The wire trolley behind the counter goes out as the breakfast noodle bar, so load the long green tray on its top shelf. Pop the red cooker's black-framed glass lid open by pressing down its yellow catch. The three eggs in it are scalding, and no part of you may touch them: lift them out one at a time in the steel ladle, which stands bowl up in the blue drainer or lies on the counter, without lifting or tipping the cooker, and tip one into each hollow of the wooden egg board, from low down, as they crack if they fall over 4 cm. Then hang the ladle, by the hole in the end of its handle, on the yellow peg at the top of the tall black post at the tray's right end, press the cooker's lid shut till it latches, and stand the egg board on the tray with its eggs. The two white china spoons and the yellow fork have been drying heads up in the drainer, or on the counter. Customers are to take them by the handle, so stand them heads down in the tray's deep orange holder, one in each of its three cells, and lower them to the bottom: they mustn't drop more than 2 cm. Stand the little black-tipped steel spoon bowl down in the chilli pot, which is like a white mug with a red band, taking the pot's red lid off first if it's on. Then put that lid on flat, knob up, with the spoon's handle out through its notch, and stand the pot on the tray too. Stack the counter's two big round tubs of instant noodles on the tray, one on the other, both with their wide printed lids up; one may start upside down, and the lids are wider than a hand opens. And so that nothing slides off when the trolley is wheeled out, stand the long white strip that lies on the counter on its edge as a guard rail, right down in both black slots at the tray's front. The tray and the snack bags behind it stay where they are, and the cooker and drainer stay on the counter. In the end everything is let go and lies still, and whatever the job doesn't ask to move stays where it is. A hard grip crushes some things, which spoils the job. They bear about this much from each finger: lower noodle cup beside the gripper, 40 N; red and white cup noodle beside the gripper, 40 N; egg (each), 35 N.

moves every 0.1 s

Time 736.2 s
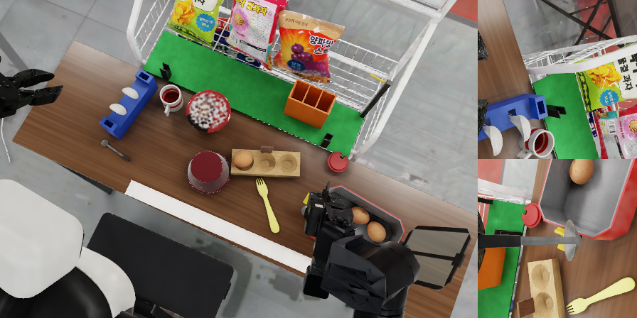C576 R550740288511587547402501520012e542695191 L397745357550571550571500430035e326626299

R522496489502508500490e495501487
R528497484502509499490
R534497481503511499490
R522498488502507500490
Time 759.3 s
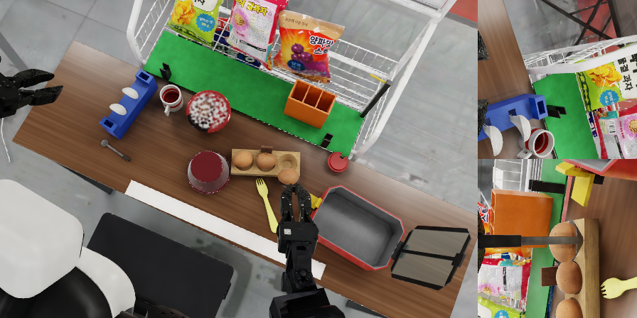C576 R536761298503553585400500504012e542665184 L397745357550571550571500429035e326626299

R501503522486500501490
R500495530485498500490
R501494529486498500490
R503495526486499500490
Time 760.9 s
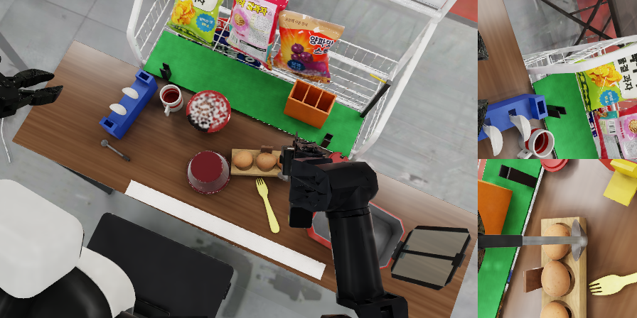C576 R537762320501591542400499503012e546693221 L397745357550571550571500429035e326626299

R502501504496501500490
R502501501
R501502498
R500501498
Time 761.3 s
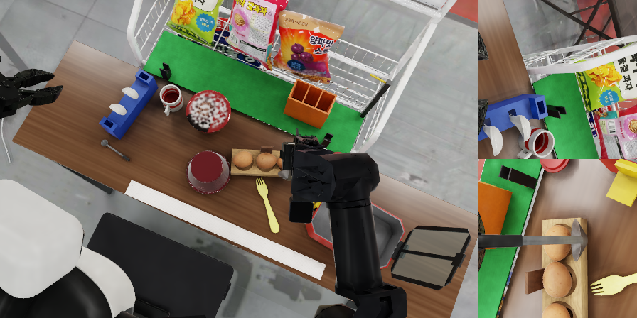C576 R537762321501592540400500504012e545694225 L397745357550571550571500429035e326626299

R500501498
R500501499
R501501499
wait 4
R500488491499500500490
R500476482498500501490
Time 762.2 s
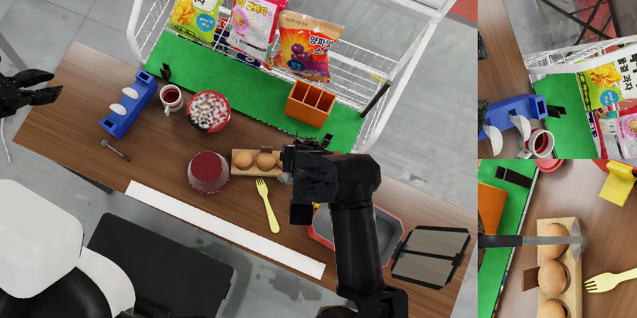C576 R537759318500593538400499504012e546692223 L397745357550571550571500429035e326626299

R501462479504500500490
R501455478510500499490
R509454494511504498490
R515457510509508498490
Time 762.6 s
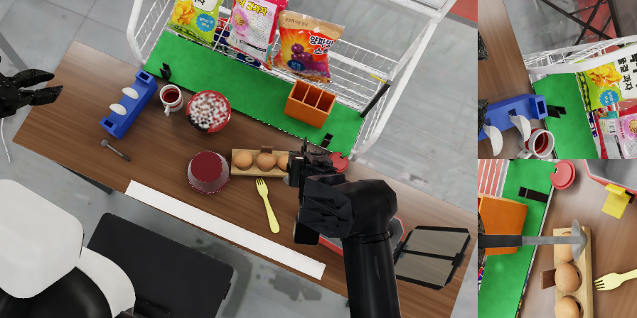C576 R539742313503588548400500508012e548684211 L397745357550571550571500429035e326626299

R522462526509512498490
R529465532509514498490
R525478533507512499490
R524487530506511499490
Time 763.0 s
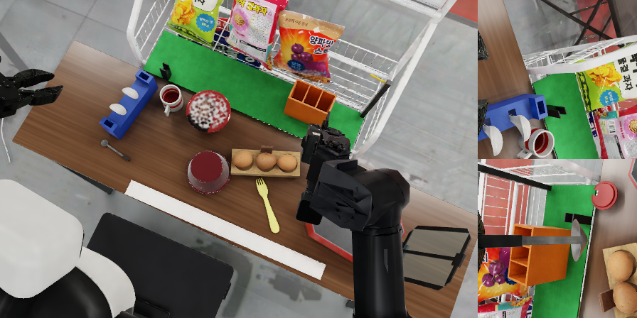C576 R550731325515582555403501525012e548684216 L397745357550571550571500429035e326626299

R521493526506509499490
R522496526506509499490
R523498528506509500490
R522500527506508500490
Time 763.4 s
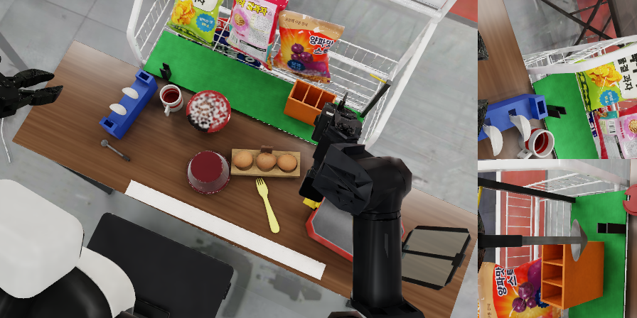C576 R559729336523577560407499537012e547686222 L397745357550571550571500429035e326626299

R523499527506508500490
R522500528506509500490e495513519
R521499527506508500490e494513519
R522502526506508500490
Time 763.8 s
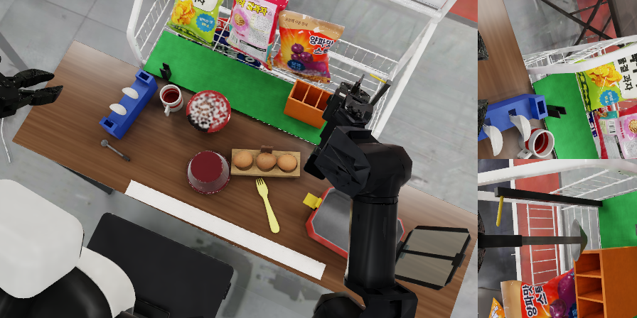C576 R568729347531571563412497547012e545690229 L397745357550571550571500429035e326626299

R524503527507509500490
R521504526507508501490
R513517519504505501490
R508530513
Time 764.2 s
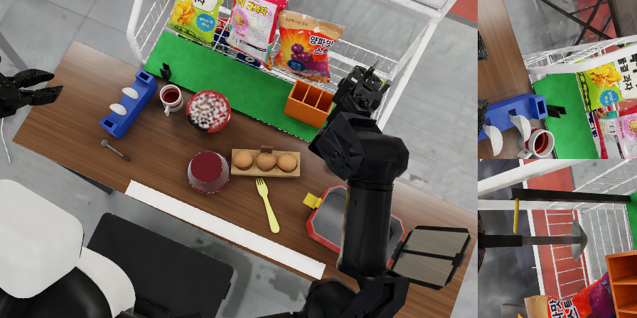C576 R576732356537566565416493554012e543693235 L397745357550571550571500429035e326626299

R502536509
R502531506
R501524505
R500514502
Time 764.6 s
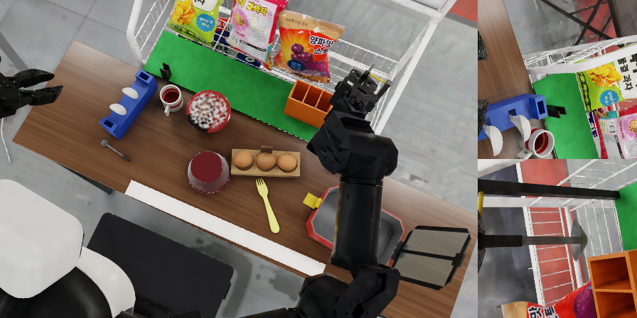C576 R577742359537567565417493555012e541697237 L397745357550571550571500429035e326626299

R500512502
R500511503
R500514502
R500512502
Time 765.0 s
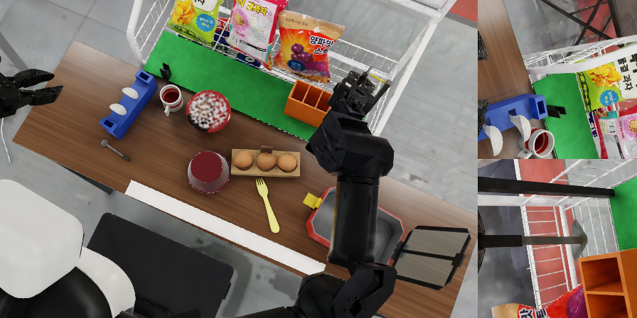C576 R577747360537567565417493555012e541698237 L397745357550571550571500429035e326626299

R500510502
R499509502
R500509502
R500509502
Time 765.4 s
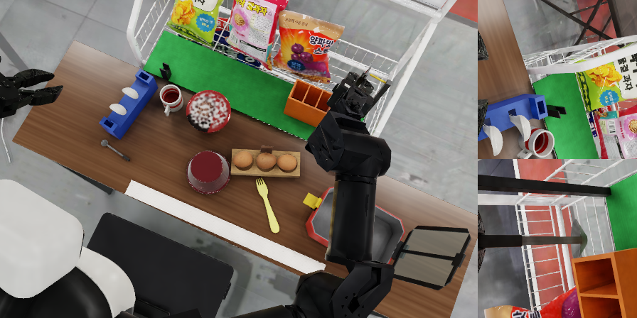C576 R577749361537567565417493555012e540699238 L397745357550571550571500429035e326626299

R500506501
R499503500
hold
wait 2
R501503502
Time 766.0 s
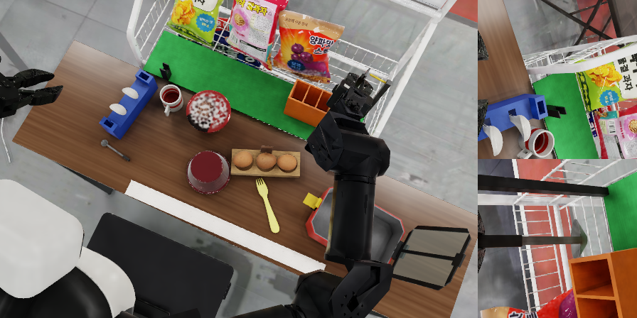C576 R577751361536567565417493555012e540700238 L397745357550571550571500429035e326626299

R502505504501500499490
R502505503
R502505502502500499490
R503506503
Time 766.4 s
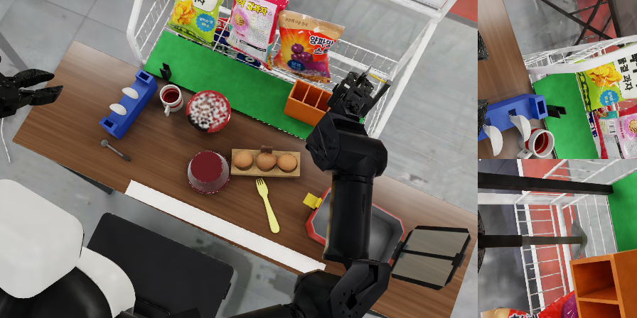C576 R578752362537565566417492555012e539700239 L397745357550571550571500429035e326626299

R502505502501500499490
R503504503501501499490
R503505503502501499490
R502506502
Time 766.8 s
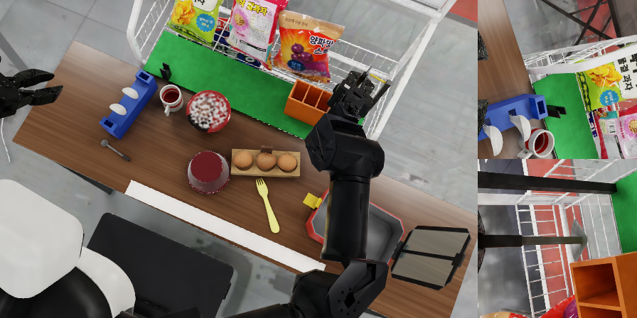C576 R579754363539563567417493555012e539702239 L397745357550571550571500429035e326626299

R504505499
R506503499
R505501499
R506500498
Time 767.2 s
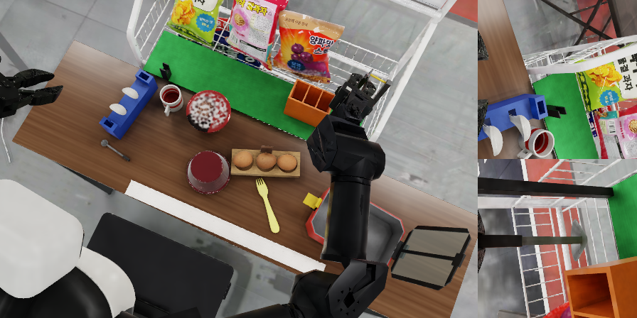C576 R580756363539563567417492555012e539702239 L397745357550571550571500429035e326626299

R507499498
R507499497
R507500497
R507500497
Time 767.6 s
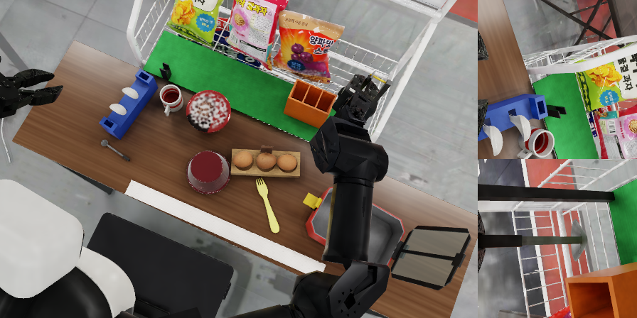C576 R582756362539563567417492555012e539702238 L397745357550571550571500429035e326626299

R507501497
R504502499
R502503500
R501504500
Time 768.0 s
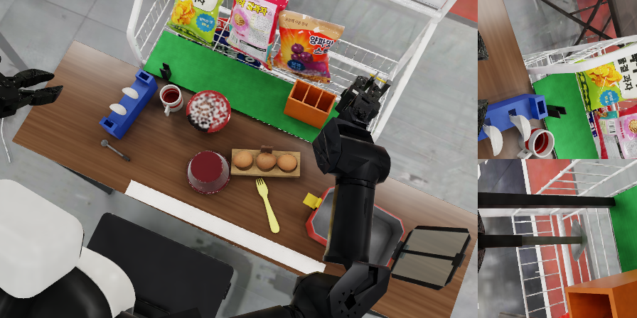C576 R584756362539563567417492555012e539702238 L397745357550571550571500429035e326626299

R500505500
R500500500
R500500500
hold
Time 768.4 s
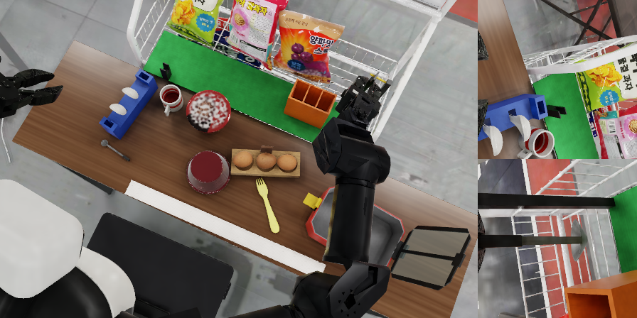C576 R584756362539563567417493555012e539702238 L397745357550571550571500429035e326626299

hold
hold
R498500501500500500514 L509510495503498498500
R497500502501500500510 L518521490507496497500
R496500502501500500508 L520526484505496496500
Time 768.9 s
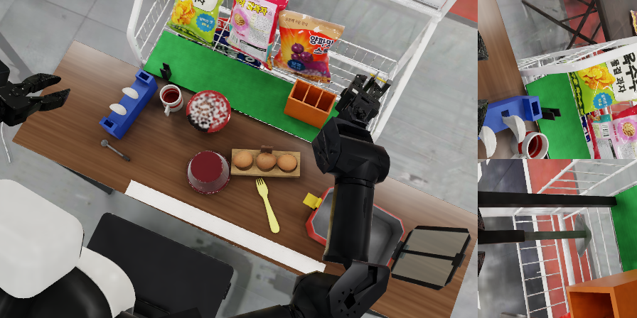C576 R584756362539562568417492555020e539702238 L401749355549566557573504432035e322637305

R497501501 L520526485504496496525
R498501500 L521526487506495496525
L519524487505496496519e480569509
R494493492 L519526487505496495508e484571503
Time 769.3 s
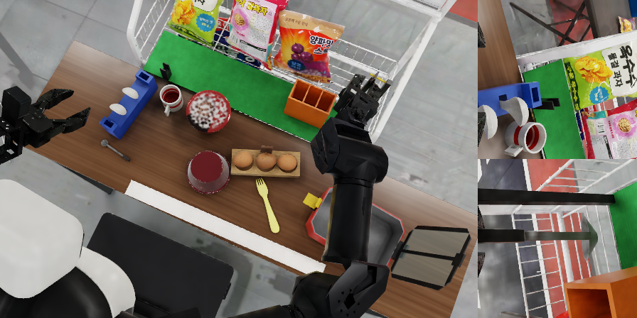C576 R583756362539562568417492555021e539702237 L409758350550557565577506436058e317660312

R490485484 L520524490507495495500
R493488489 L511521490504496497500
R493492493 L511518489503498498500
R491485487 L515521489505497497500
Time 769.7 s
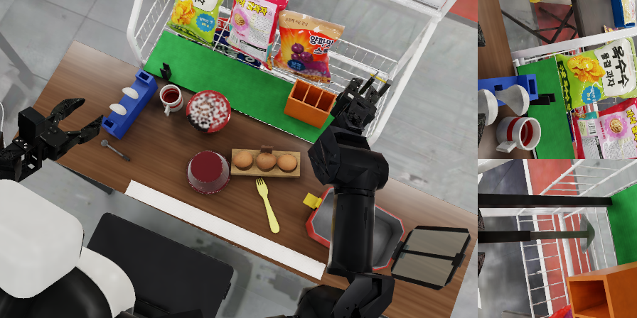C576 R580751357539562568417492556021e541701232 L414764348549549572581507441059e321678317

R490473482 L520526487506496496500
R490470484 L519529484505497497500
R490471485 L511518490
R491470484 L503507496e498511496
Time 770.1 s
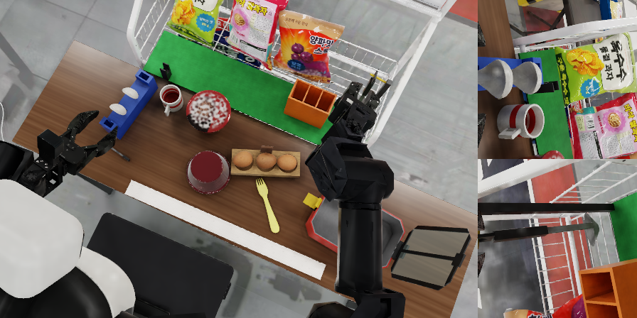C576 R577742351539562568417492556021e544697225 L420772344548543576582508444059e333692323

R492466484 Le491504494
R495478491
R496477491
R495473486499499499500
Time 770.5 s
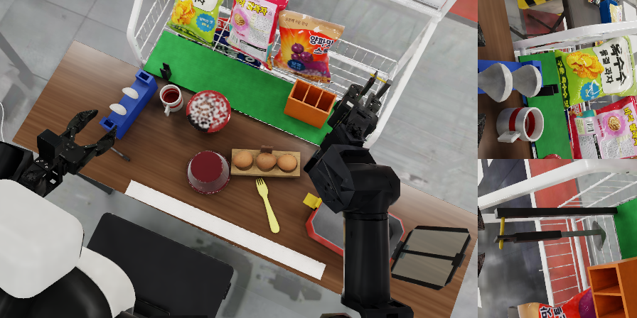C576 R574731345539563567417492555021e546693220 L420772344547543577583508445059e331693321

R497463484
R498475491
R499477488 Le492502495
R497475482 Le491503494
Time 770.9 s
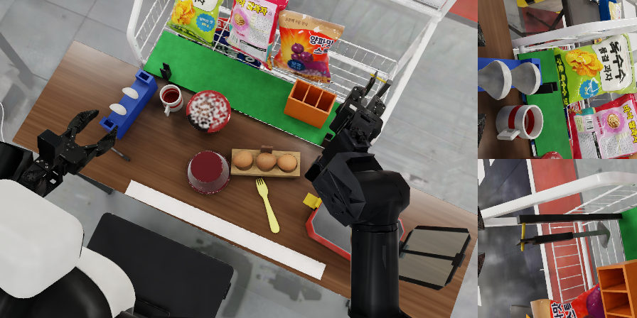C576 R573722340539563567417493555021e547689217 L420772344548543577583508444059e330693321

R499465480
R499477488
R503482484500499499500
R505484475
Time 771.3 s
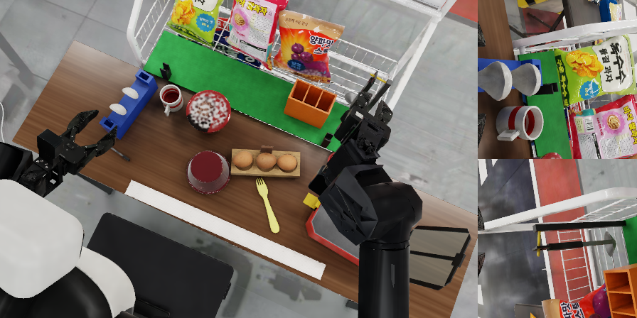C576 R573713333538563568416493554021e548684211 L420772344547543577583508445059e329693320

R509479469
R504488481
R507494480499499499500 Le494502495
R509498472 Le493502495
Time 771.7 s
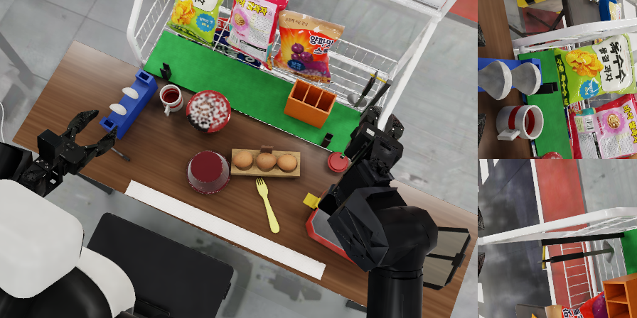C576 R576707322538563568416493553021e547676200 L420772344548543577583508444059e328694319

R516496464
R508499479
R509503479499500499487
R511503472499499500487
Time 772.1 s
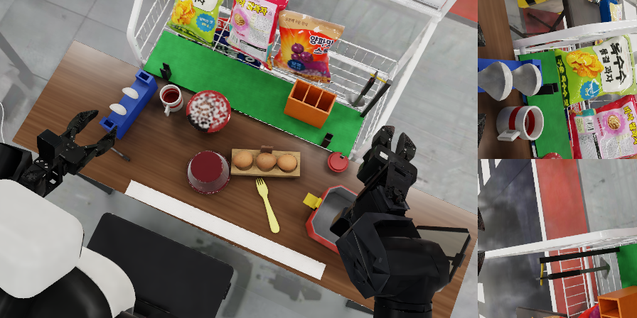C576 R580706314538562568415493553018e544667190 L420772344547543577583508445059e328694319

R518502464498501499490
R510503478e487475482
R509502478499500499493e486476483
R511502472499499500494
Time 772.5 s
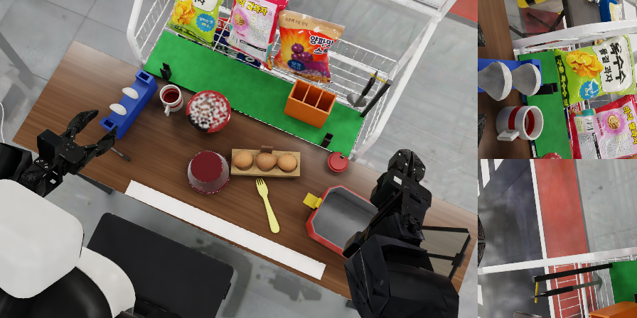C576 R586706301538563568415495553001e538655180 L420772344547543577583508445059e327694318

R518502465 Le494502495
R511501478 Le494502495
R511501477
R513500472
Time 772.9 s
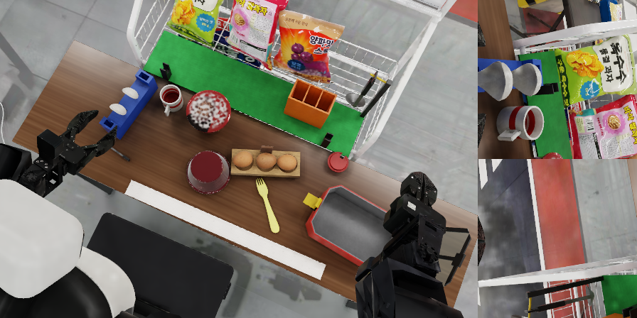C576 R590706293538564567415495553000e533650174 L420772344547543577583508444059e326695317

R518499465500500499500
R512500478
R512500477
R514500472500500499500
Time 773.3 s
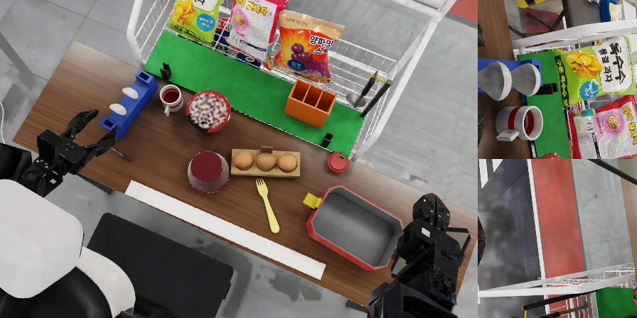C576 R595706281538563568415495552000e527647168 L420772344547543577583508445059e326695317

R520499464
R512500478e490492494
R512499478e491492495
R513501472
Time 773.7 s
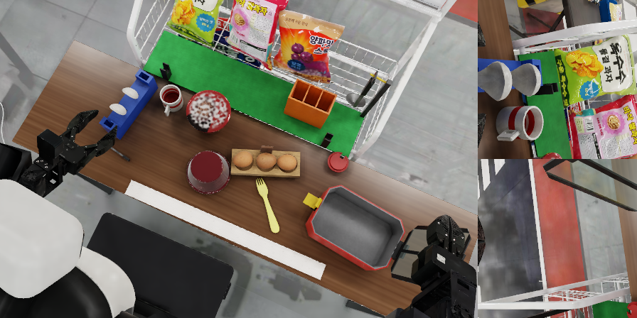C576 R600706271538563568414496552000e523644165 L420772344547543577583508445059e326695317

R519501463498501499500 Le495502496
R512500477 Le495502496
R512499477
R513500472
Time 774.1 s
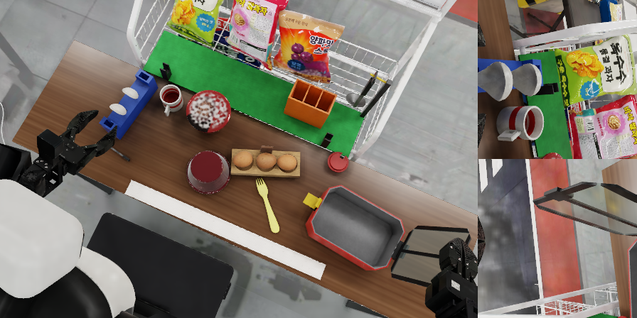C576 R605707260538564567414497551000e520643162 L420772344547543577583508444060e325695316

R520499463
R512500477
R513503478
R515506474500499499500
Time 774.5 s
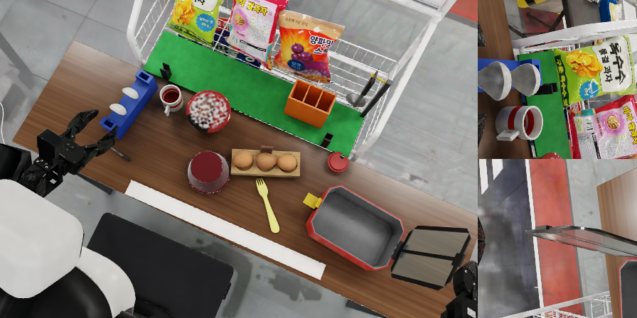C576 R610707250538564567414497551000e518643161 L420772344547543577583508445060e325695316

R521508465
R514505478
R512515488e505501503
R513525494e510506506
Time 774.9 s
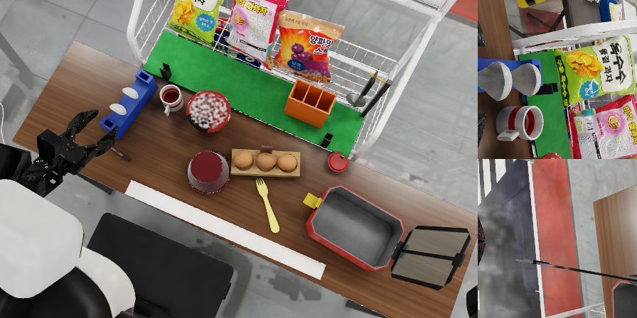C576 R616710243539562568414498551000e518644160 L420772344547543577583508445060e325695316

R515536490498500500500
R513535497
R510535504 Le496502496
R507533508 Le496502496
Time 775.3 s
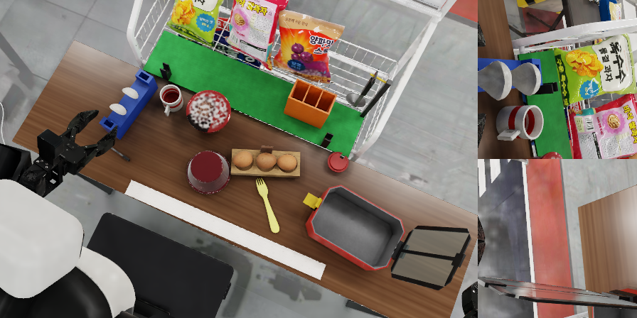C576 R621726243539564567414499551000e524650163 L420772344548543577583508444060e324696316

R505522505
R505517504499499500500
R506516504
R504517504
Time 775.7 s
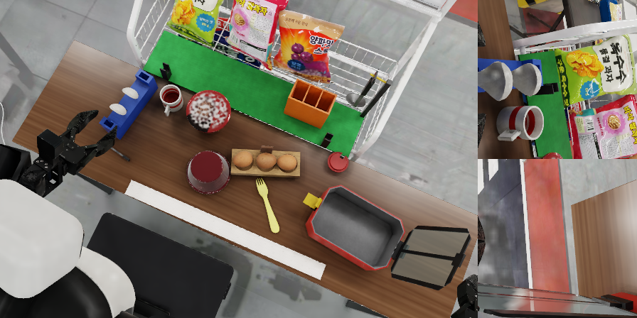C576 R623732245538564567414499550000e528654165 L420772344547543577583508444060e324696315

R503514502
R503511502
R503509502
R503507501
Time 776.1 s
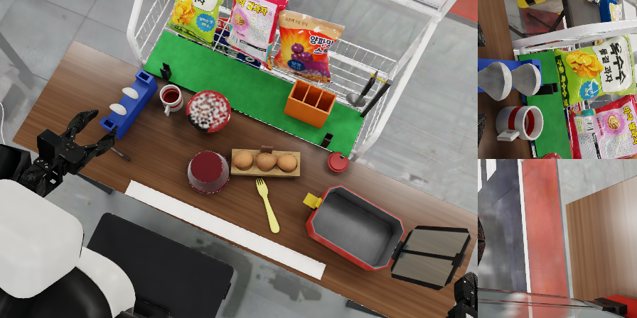C576 R624738247538564566414499550000e530656167 L420772344547543577583508445060e324696315

R503506501
R502507501
R502507502
R502504501
